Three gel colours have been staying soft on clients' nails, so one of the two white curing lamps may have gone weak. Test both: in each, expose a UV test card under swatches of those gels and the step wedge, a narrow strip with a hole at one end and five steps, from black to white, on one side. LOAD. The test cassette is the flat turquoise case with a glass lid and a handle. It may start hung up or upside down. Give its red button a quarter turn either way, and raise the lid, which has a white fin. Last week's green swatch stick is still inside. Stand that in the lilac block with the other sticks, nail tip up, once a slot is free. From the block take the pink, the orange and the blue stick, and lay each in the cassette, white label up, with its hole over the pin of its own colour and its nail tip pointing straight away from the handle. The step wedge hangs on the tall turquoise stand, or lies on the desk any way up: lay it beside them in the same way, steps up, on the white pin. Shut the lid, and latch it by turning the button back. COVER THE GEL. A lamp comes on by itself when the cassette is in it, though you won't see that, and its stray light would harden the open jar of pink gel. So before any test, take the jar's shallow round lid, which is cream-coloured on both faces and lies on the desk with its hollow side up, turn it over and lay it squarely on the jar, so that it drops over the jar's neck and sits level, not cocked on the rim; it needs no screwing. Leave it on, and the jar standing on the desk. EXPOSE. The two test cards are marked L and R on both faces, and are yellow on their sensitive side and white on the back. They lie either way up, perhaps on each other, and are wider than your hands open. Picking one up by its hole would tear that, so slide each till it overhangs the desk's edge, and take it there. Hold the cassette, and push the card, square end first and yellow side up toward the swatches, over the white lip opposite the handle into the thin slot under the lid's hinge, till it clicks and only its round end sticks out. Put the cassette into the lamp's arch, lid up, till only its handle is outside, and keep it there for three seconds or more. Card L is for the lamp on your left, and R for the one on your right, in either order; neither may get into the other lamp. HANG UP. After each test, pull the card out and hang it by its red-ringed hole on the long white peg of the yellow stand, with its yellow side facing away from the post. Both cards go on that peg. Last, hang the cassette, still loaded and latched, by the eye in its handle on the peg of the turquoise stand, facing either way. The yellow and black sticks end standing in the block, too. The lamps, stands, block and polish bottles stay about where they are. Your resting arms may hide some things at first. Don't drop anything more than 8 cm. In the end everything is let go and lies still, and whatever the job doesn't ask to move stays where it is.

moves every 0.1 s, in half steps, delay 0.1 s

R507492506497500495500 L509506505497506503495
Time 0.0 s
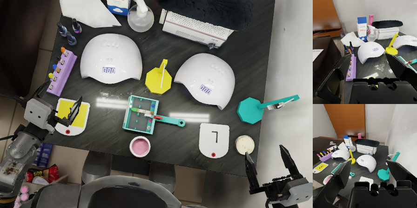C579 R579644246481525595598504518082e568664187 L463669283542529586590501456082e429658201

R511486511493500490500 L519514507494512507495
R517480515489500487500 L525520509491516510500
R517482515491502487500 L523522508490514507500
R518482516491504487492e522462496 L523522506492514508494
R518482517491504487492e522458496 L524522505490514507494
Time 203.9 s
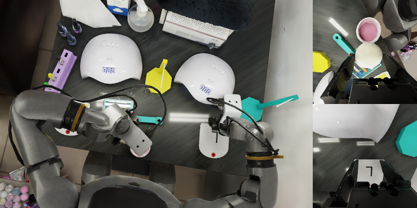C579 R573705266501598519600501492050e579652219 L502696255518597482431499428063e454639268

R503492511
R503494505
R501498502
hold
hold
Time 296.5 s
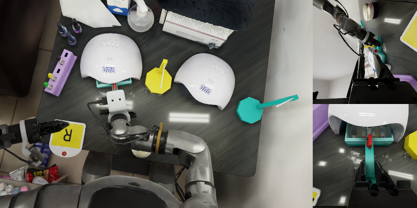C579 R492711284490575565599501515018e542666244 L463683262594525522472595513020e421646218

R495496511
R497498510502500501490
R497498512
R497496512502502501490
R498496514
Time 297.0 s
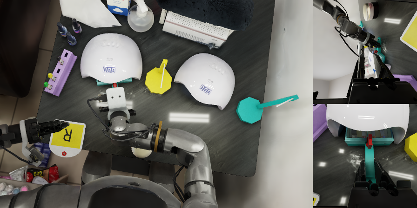C579 R492711285490575565599501514018e541665245 L463683262594525522472595513020e421646218

R496494513
R498496514
R496496513501500498490
R496496513
R499496512e492502500
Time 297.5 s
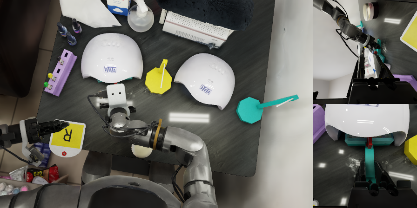C579 R492711288491575566599501512018e541665245 L463683262594525522472595513020e421646218

R498496508e495504496
R498496508
R496496505
R498498501
R496498501
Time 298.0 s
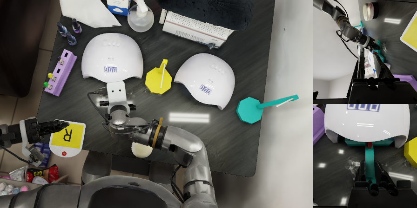C579 R492711289491575565599501512018e540665245 L463683262594525522472595513020e421646218

R496498501
hold
hold
hold
hold
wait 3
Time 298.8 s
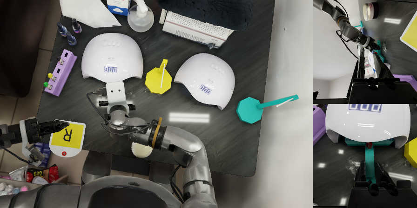C579 R492711289492575566599500512018e540665245 L463683262594525522472595513020e421646218

hold
hold
hold
hold
hold
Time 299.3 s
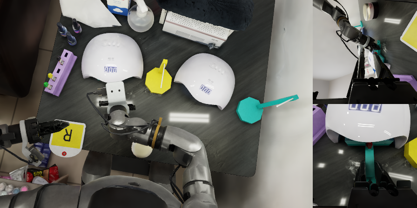C579 R492711289492575566599500512018e540665245 L463683262594525522472595513020e421646218

hold
hold
hold
hold
hold
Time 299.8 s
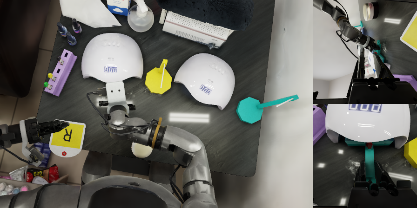C579 R492711289492575566599500512018e540665245 L463683262594525522472595513020e421646218

hold
hold
hold
hold
hold
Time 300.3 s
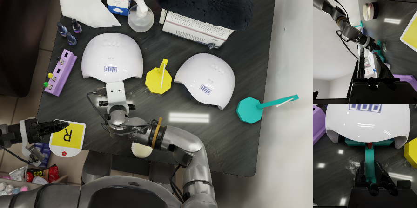C579 R492711289492575566599500512018e540665245 L463683262594525522472595513020e421646218

hold
hold
hold
hold
hold
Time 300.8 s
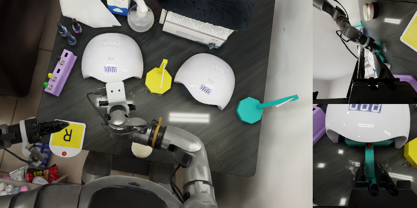C579 R492711289492575566599500512018e540665245 L463683262594525522472595513020e421646218

hold
hold
hold
hold
hold
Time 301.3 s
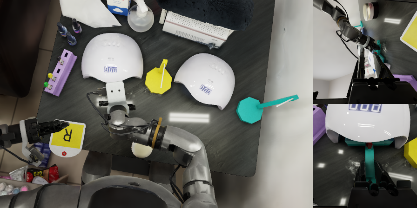C579 R492711289492575566599500512018e540665245 L463683262594525522472595513020e421646218

hold
hold
hold
hold
R499500487
R498500477500498500490
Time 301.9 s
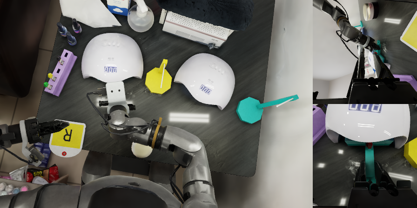C579 R492711289492575566599500512018e540665245 L463683262594525522472595513020e421646218

R497502466499496502490
R498504464500494500490
R500504463500492500490
R502504463500492500490
R506504462498490501490
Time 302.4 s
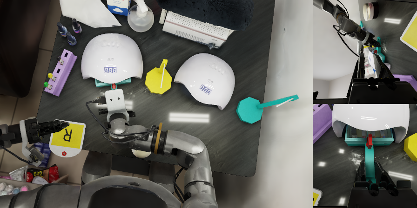C579 R492710283489574566599500516018e542666243 L463683262594525522472595513020e421646218

R511504461496488499490
R512504464494486498490
R514504464494482498490
R518502464492478498490
R518502464492476498490
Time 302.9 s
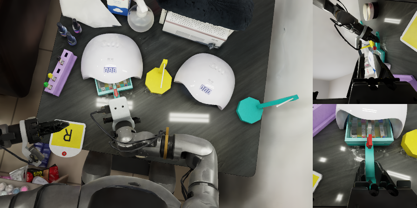C579 R495710278484575565597499525018e548666242 L463683262594525522472595513020e421646218

R520502466490472497490
R519498470490470497490
R514496471490470499490
R516496471490464499490
R522496475490460497490
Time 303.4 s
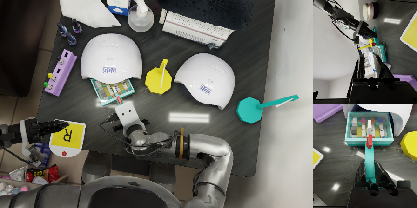C579 R499708272472578556589500545018e557661243 L463683262594525522472595513020e421646218

R525496478492456498490
R520494479492454500490
R517494482494454500490
R517494484494454500490
R519496485495456503490
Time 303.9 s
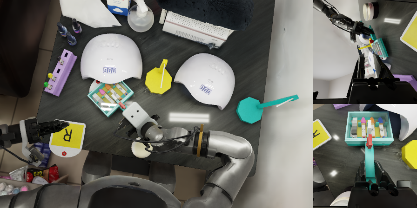C579 R504706269456580541569501572018e566651243 L463683262594525522472595513020e421646218

R520498487497456503490
R518498488500458506490
R515496490504458509490
R512492493507460512490
R509490496510462515490
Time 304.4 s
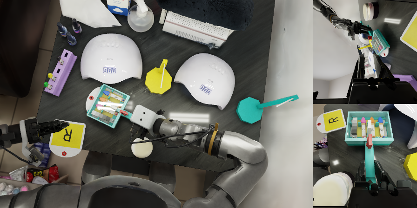C579 R507705267442578525543503590018e571645241 L463683262594525522472595513020e421646218

R511484499520472510490
R515478500530484504490
R519480497535490500490 L512504501486496498500
R515482498535492500490 L524506503472492496500
R513488499525496501490 L525504501473492492500
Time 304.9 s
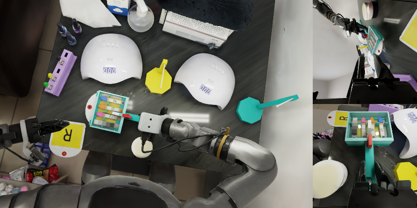C579 R510701267434570526522485596018e575642237 L463684263594526523471595509020e421646218

R516492500525500499490 L528504497471494492500
R522494502530500498490 L530506498467492493500
R518496501523500498490 L524504496473494492500
R519494505525502499490 L526504497469492491500
R526494511532504497490 L530506498465492492500
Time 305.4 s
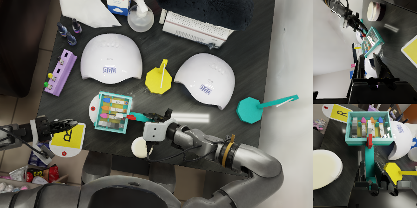C579 R513699267434565538517463591018e577641233 L469685263593527523475596487020e422647220

R525498509524506496490 L523502498473494492500
R525496509524504496490 L521502498473494492500
R528494510528504497490 L523504498469492493500
R529498508523506498490 L521502500473494492500
R529498506526504497490 L523504498469494491500
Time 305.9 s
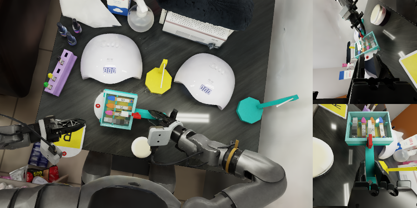C579 R517697270436556552516443581018e579641229 L473687263593529522479592466020e422646223

R534496505530504496490 L523506498467494491500
R532496505526504497490 L519506499471494494500
R533496501526504497490 L517508499469492493500
R535496500530504496490 L521508500465494492500
R534500497524504496490 L517504499471496492500
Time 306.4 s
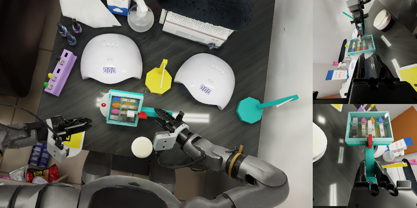C579 R521695272436546562515429568018e580641227 L477688263593530520485584448020e422646226

R535500495526502495490 L517506499469496491500
R537498494532502497490 L517510499463494490500
R533500493524502496490 L514504502471496492500
R532500490526502497490 L512506501469496491500
R536496489530502496490 L514508502467496491500
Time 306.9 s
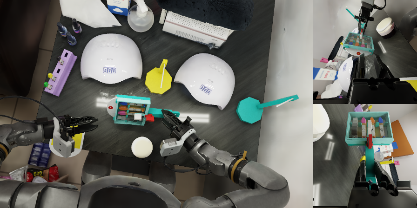C579 R527694271436531570511413549018e581642224 L481689263595528516491570429020e423649229

R532502490524502496490 L514506502473496492500
R530500490522502496490 L512506501473498492500
R532498488524502496490 L512506501471500492500
R533498486524502494490 L511504505472498490500
R532500488524502494490 L510506503471498492500
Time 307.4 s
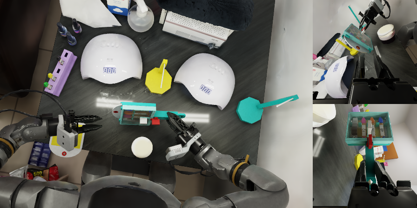C579 R531692269435518574508405530018e581644222 L484691263596526512496554416020e424651231

R530500488522502496490 L510506503475500493500
R528500487519504497490 L510504503477500492500
R527500487518504497490 L507504504479500492500
R521502491511504497490 L504502501487500496500
R519504493503504497490 L505502504483500495500
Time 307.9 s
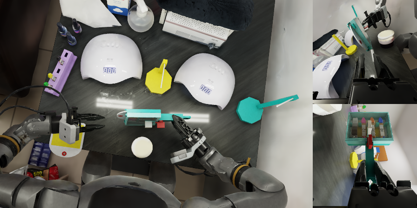C579 R534691268434506574506401514018e581645221 L486692264597522508499539408020e426654233

R516506494 L509502505477502492500
R514506494498506499490 L510502507474502491500
R514506496498506499490 L505502504481500493500
R514506496498506499490 L505502504481500495500
R511504497 L507502504479502492500
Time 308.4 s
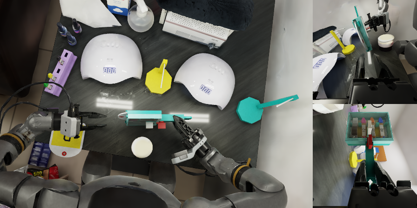C579 R535691267434506575505401512018e581645220 L487693265598519505500525403020e427656235

R509504498 L509504507475502491500
R506502500 L507502504481502493500
R504502499 L507502504479502492500
L507502504477502492500
L508502508474502491500
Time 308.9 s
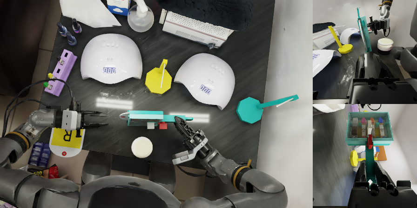C579 R536691267435506575505401513018e581645220 L488694265599514501500509400020e428659236

L508502508472502490500
L509502507470504489500
L507502506472504490500
L505500505483502493500
L503498503493502496500
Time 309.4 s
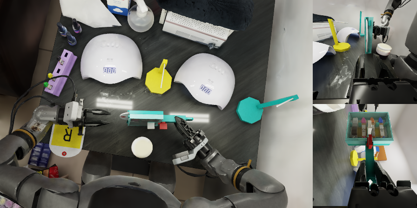C579 R536691267435507576505401513018e581645220 L490694267600507498499488401020e431662237

L504496501
L504496501
L504496501
L504496501
hold
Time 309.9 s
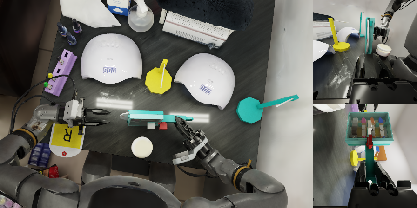C579 R536691267435507576505401513018e581645220 L490694267600506498498486401020e431663238

hold
hold
hold
L511500499
L521500498502498501500
L530500498
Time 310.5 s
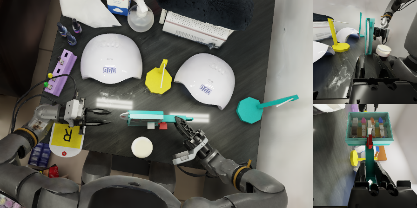C579 R536691267435507576505401513018e581645220 L491694267600505498499486401020e431663238

L533500495
L529502494
L524502494502502501500
L522502494
L524502496
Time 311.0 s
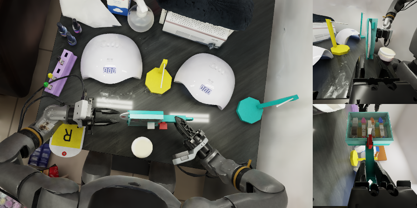C579 R536691267435507576505401513018e581645220 L496694267600504499500487401020e432664239

L522502496
L520502495
L514502496
L510500494
L505500495
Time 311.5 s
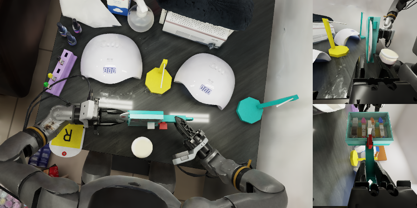C579 R536691267435507576505401513018e581645220 L500694267600504499500487401020e434665239

L505500495
L503500497
L503500497
L503500497502502501480
L502500499502500501480
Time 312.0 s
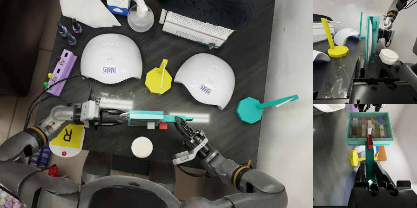C579 R536691267435507576505401513018e581645220 L501694267600505499500487401013e434665239

L500500500501500498493
hold
hold
hold
R502498501 L496498499
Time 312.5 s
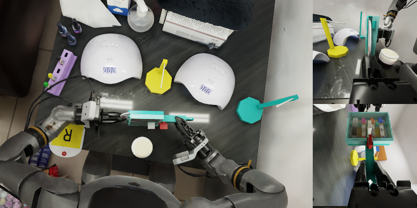C579 R536692267435507576504401513018e581645220 L501694267600505499499488401003e434665239

R504500501 L492498500
R506500502 L490500499
R510500503 L487500501
R516500502 L481500503
R524500503 L476500504
R528498504 L469500508
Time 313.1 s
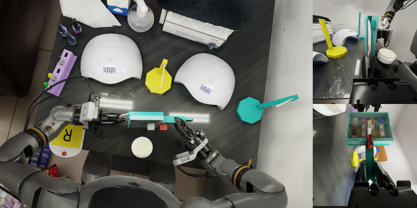C579 R536692266433506574507401514018e581645220 L500694266600503497497488401003e434665239

R534500505503504497490 L464502511501496504498
R531500507504506495490 L470506510500496506498
R522500504 L481502501
R518498503 L484500500
R520500503 L482502499
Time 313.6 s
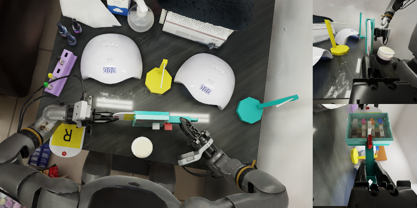C579 R540692266434506575506401513018e581645220 L495694267600505498498489401003e432664238

R520500503 L484502500
R519500505 L484502500
R517498505 L483500501
R517498505 L484500500
R515498504 L485500500
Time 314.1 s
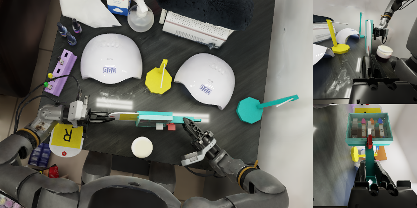C579 R542692266434506575506401513018e581644219 L492694267600505498498488401003e432663238

R515498504 L485500500
R517498505 L485500500
R517498505 L485500502
R515498506 L487500501
R513498506 L487500501
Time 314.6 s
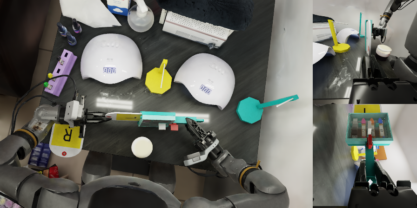C579 R544692266434506575506401513018e582644219 L490694267600505498498488401003e431663237

R515500504 L487500501
R515500504 L485500500
R515500504 L485500502
R512498503 L487500503
R509498505 L490500506
